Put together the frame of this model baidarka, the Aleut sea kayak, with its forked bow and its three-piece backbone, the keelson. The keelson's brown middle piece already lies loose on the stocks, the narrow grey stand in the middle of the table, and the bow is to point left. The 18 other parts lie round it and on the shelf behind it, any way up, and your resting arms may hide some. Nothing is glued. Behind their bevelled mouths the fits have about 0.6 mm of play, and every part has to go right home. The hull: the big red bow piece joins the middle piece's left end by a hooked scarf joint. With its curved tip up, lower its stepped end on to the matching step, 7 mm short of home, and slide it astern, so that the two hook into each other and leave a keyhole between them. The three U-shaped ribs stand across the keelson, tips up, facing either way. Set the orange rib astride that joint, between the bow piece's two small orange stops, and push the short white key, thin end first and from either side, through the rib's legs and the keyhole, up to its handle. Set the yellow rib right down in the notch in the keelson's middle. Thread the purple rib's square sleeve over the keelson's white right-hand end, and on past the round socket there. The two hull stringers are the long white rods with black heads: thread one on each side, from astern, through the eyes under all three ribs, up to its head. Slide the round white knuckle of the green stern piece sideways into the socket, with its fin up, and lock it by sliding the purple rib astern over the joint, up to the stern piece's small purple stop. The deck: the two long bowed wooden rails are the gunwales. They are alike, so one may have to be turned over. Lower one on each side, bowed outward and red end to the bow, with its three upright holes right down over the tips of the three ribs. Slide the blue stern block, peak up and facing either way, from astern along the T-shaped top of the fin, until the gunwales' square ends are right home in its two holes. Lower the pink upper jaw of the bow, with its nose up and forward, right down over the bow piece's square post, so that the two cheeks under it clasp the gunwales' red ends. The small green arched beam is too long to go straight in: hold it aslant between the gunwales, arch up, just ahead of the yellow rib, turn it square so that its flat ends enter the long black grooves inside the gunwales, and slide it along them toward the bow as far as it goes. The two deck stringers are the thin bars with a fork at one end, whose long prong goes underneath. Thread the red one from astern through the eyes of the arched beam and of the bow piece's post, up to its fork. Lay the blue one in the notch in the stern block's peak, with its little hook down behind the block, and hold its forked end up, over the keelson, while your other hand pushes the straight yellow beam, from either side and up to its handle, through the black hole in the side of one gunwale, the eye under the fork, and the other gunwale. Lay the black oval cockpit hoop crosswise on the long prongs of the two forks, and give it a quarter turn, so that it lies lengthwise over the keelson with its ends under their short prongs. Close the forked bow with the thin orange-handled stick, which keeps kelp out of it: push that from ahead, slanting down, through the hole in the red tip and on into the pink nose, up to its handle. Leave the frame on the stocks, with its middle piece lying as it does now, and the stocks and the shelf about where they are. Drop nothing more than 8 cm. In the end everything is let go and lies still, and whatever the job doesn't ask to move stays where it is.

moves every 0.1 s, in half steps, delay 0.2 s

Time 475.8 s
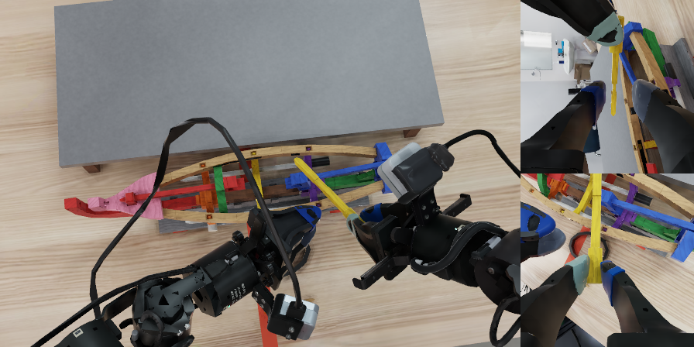C575 R527669282443574535576531558011e594613228 L517668284578531555487593465022e438631224

L499496506e503504494
L499496504
L497498504
hold
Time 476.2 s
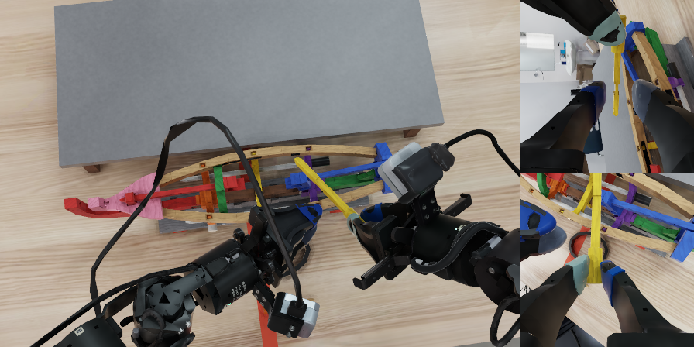C575 R527669282443574535576530558011e594613228 L517667284578530555487594467022e439631224

hold
L509506507498498502500
L519510513
L522508515
L511506511500498500500
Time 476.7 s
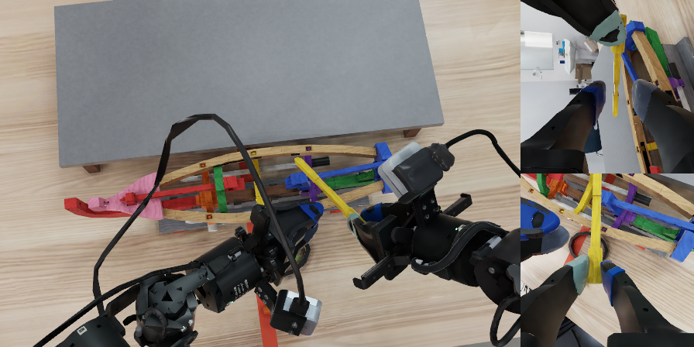C575 R527669282443574535576530558011e594613228 L518668285578531555487593466022e440632224

L509504511
L509504511
L510502513
L510502513
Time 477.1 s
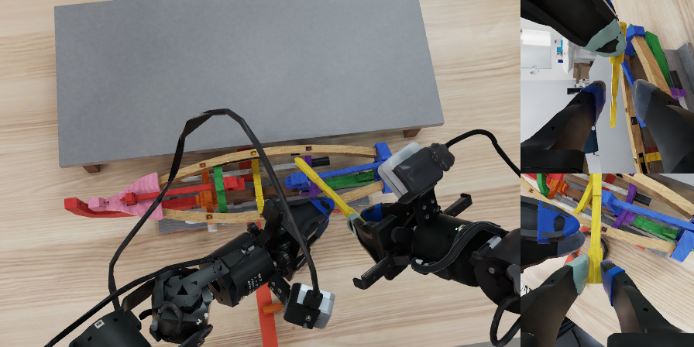C575 R527669282443574535576530558011e594613228 L521669286577531555488593465022e443633225

L513502512
L507502507
L503500504500502500477
L500498502500502500477
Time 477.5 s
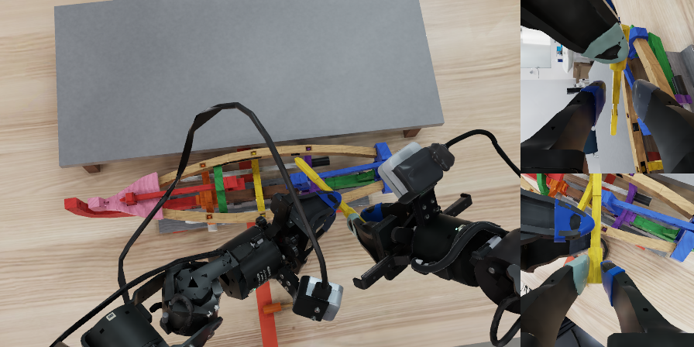C575 R527669282443574535576530558011e594613228 L523670288577531556488593465022e445634227

L500498502502500500490
L500500502500500502495
L500500500500500500495
L500500502500500502495
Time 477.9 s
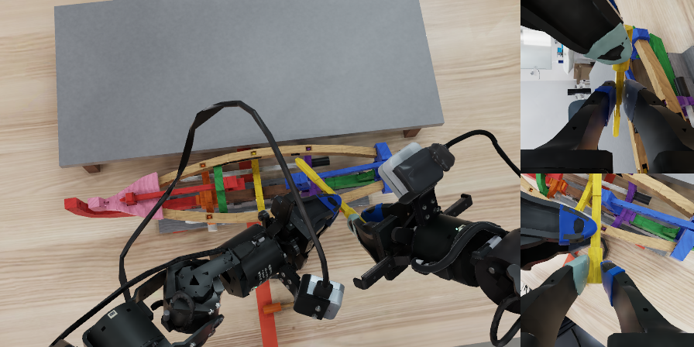C575 R527669281443575535576530558011e594613228 L523670289577531555488593465005e445634227

hold
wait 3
R498500500500500500514
R500500500500500500514
R500500500500500500511
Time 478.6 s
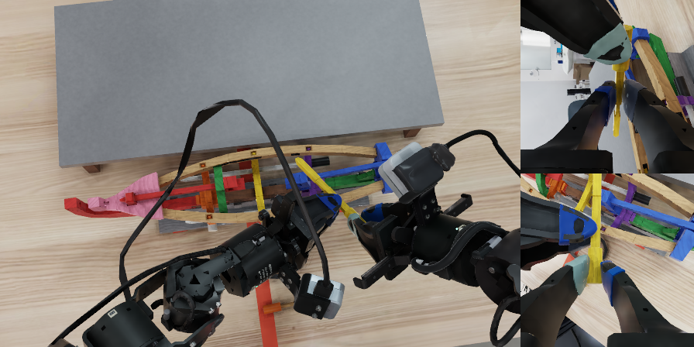C575 R527669282443574535576530557012e594613228 L523670289577532555487593465005e445634227

hold
hold
hold
hold
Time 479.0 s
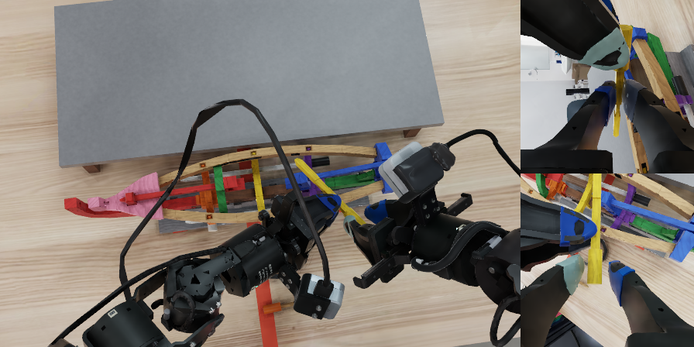C575 R527669282443574536576530558024e595612228 L523670289577532555487592464005e445634227

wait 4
R518478488
R533456478
R526466483
R502480486491504511500
R486482486482512526500
R475488493480514530500 L480492485
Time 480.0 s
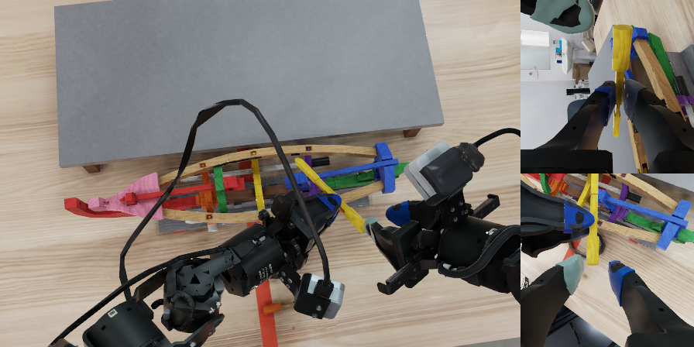C575 R531663280443574536576532557024e598605227 L523670289577532555487593464005e445634227

R468500496480514528500e481550477 L460484469
R462504499480514530500e469568472 L444482479505504491495
R462504501478516531500 L442480498513506479495
R467506502481512526500 L439496518514506484495
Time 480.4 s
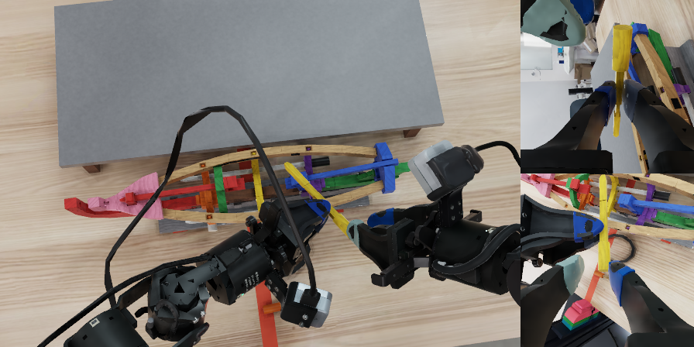C575 R525660278432566532572553544024e597608225 L519667286578530555488593466005e441632225

R476506501486508518500 L443516519511508493495
R482502502490506515500e469540478 L455520518508506497495
R484502500492504513500e465542471 L461514519508504497495
R490502503494506511500 L468512514506504497495
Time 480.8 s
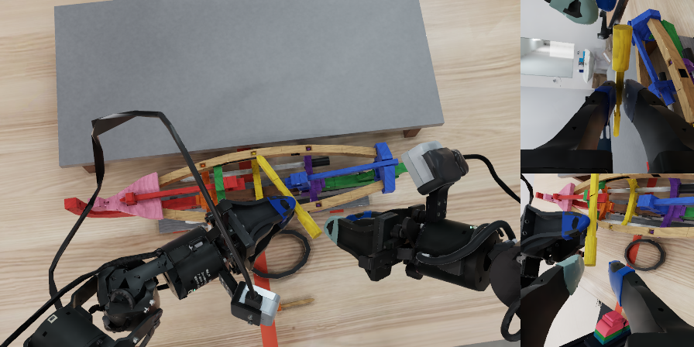C575 R519661278424558530565569532024e592617222 L509666288584516552497597475005e437630224

R496504499495504505500 L483506510
R492506499496502503500 L491504505
R488508500493504505500e464532481 Le505506491
R486508500493504507500e456540478 Le505506491
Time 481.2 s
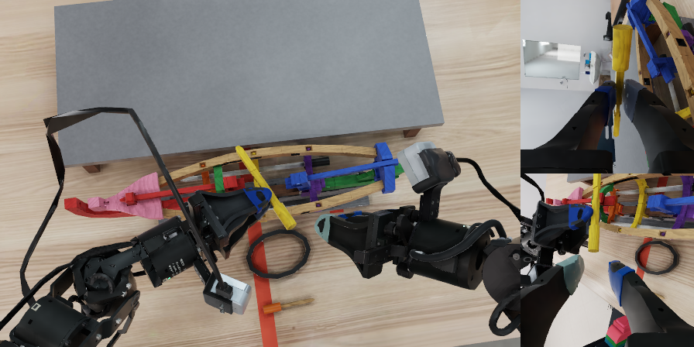C575 R517661279421554531561574528024e587622219 L504668290585513550498598479005e438630225

R485504506495506509500 L500504498
R488508502495504505500 L501506494
R486508500495502505500 L501504496
R490504501e471520490
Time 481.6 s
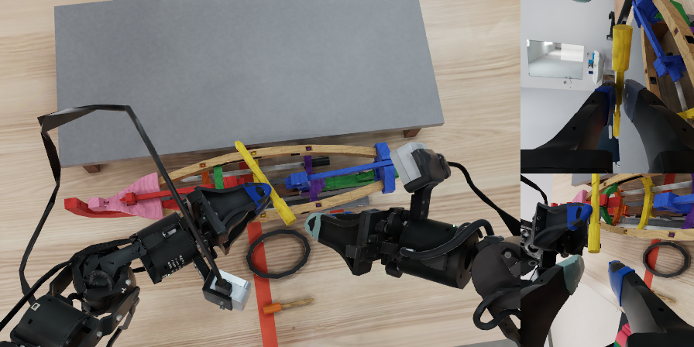C575 R515662279420551531559578524024e581627216 L504667291585511551499598481005e438630225

R496502501e475516489
hold
hold
R501504496
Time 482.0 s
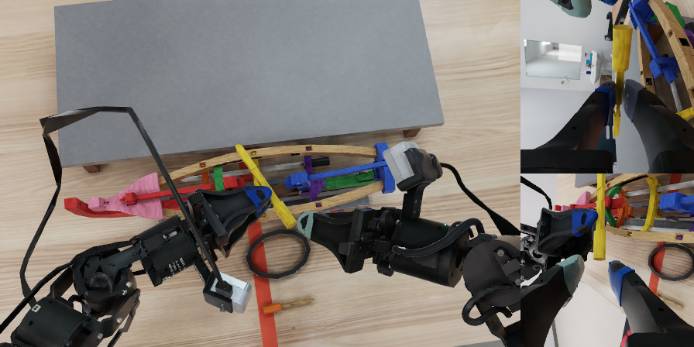C575 R513662280419549531557579522024e578630215 L504667290585512551498598480005e438630225

R501504496
R500504498
hold
hold
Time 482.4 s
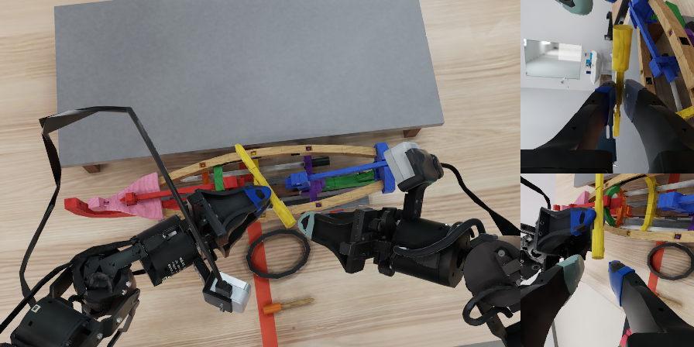C575 R513663279419550531557579522024e578630215 L504667290585512551498598480005e438630225

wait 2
R487506504
R479510507
R477510509
R483508508e466520500
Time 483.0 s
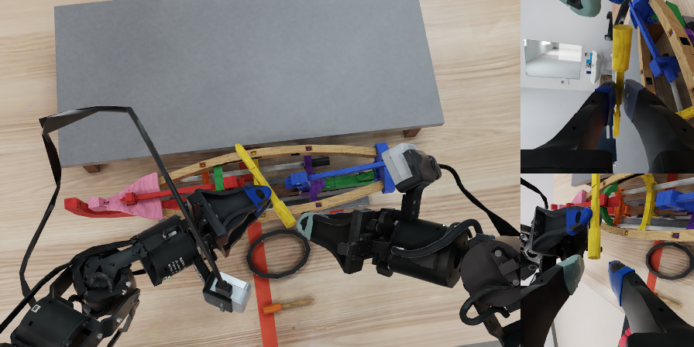C575 R512664279419550530557579522024e577631215 L504667290585512551498598480005e438630225

R487506508e462520495
R487504508
R491506509
R489506509
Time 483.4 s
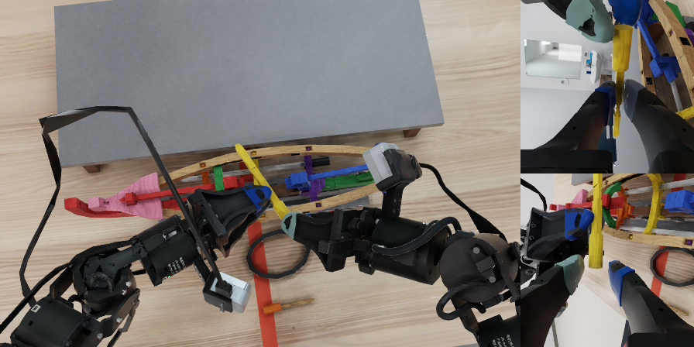C575 R508666280419550530557579522024e571634215 L504667290585512551498598480005e438630225

R487506508
R489502505500500500477e482508502
R495498505502500500477e484506500
R499498504502500500489
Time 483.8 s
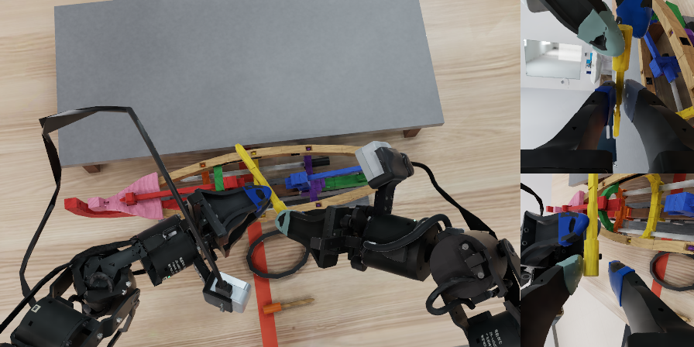C575 R506667281419551530557579522018e569635216 L504667290585512551498598479005e438630225

R501498504502500500490
R501498504500500500490
R501498504500502500490
R501498504
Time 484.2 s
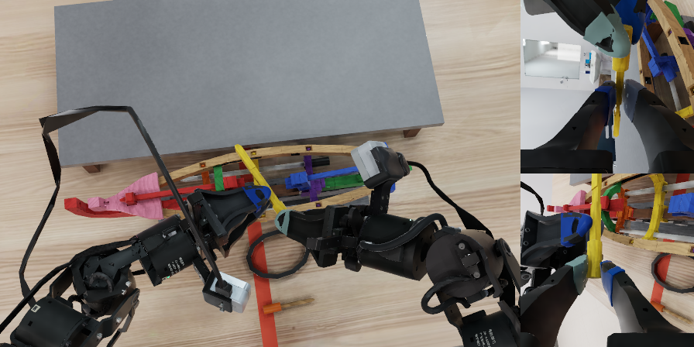C575 R506667281419550529557579522011e568636216 L504668290585513551498598479005e438630225

hold
hold
hold
L500500500500500500514
L500500500500500500514
L500500500500500500511
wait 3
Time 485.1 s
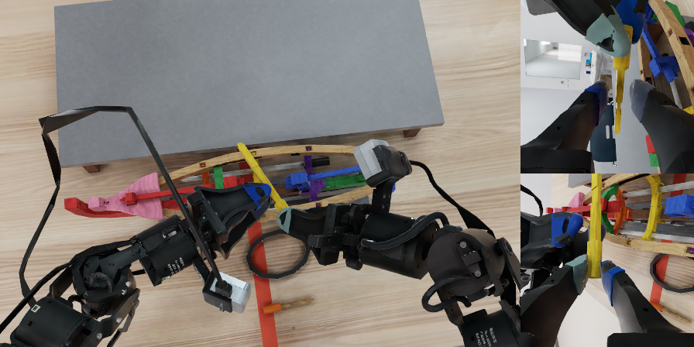C575 R506668281419551530558579521011e568635215 L504667290585512551498598479018e438630224

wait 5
R523484491 L476498487
R549470482 L453494474
R545478482 L457498476
R530496459504508497490 L481500489490496503500
R522504436508518497490e487474399 L500496498482494502500
R525510421507520495490e481462385 L498498500478494501500
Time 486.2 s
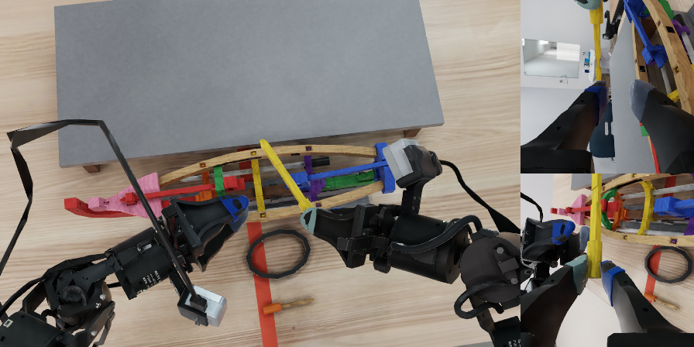C575 R513663280420550533558578522011e571633211 L498667287585514551498597478018e434628221

R518516428506522497490 L502502502477494503500
R511528429506522497490 L507504507477494503500
R506536424506522497490 L513502510478494501500
R503524446502514498490 L509500509486496502500
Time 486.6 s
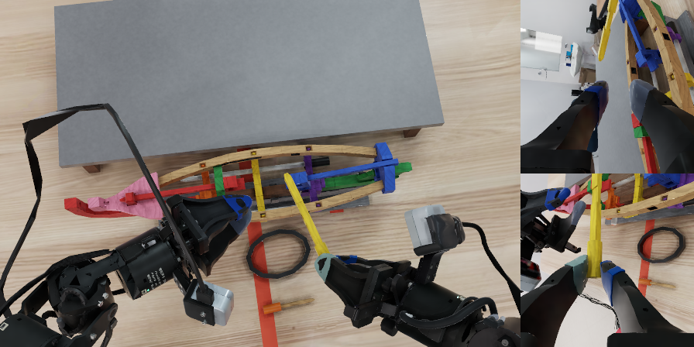C575 R517665267427549548564574521011e568626193 L499667286583522551498593463018e433627220

R498538455500514500490 L511498509486496502500
R501556464506520497490 L515500512478494501500
R498564455500520498490 L517498512478496501500
R496566481500516498490e493510507 L518496516475494503500
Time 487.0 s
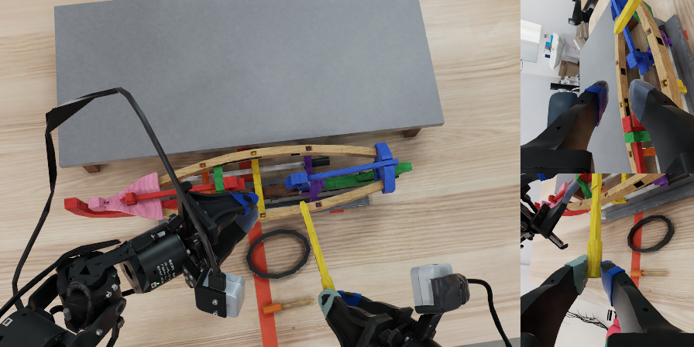C575 R518671260435547560568571518011e563620183 L500669287581531550498586450018e433627221

R496568514504516499490e500534530 L518500518471492504500
R496548514502508498490 L515494512482496502500
R496520503 L514496514482494502500
R498504498 L516502516471492504500e522514515
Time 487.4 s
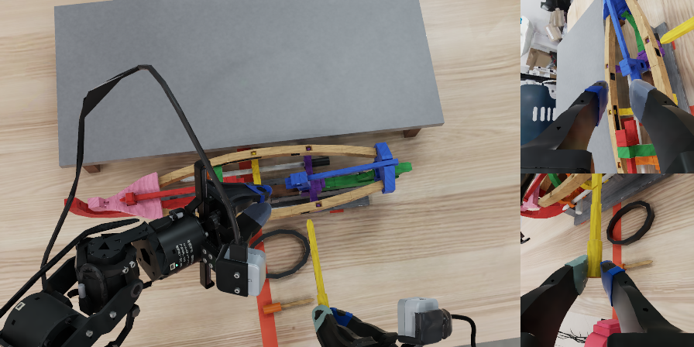C575 R517683258443546568571569512011e560622183 L504669289578542547499575434018e435628224

Re519500507 L524498519466492502500
Re523500509 L524496519466490502500
R499504496 L519500521467490504500
L520502519467492504500
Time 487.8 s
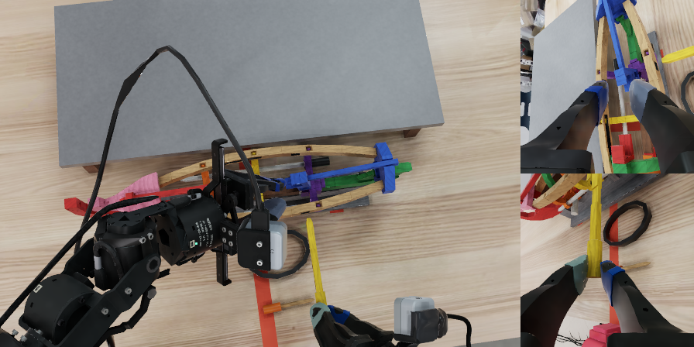C575 R517684258444546569571569511011e560623185 L508670291575553540502559419018e439630228

L519502521465490506500e522490549
L519502521465490506500e521486553
L517504520467494508500
Re517500508 L520506517467492506500
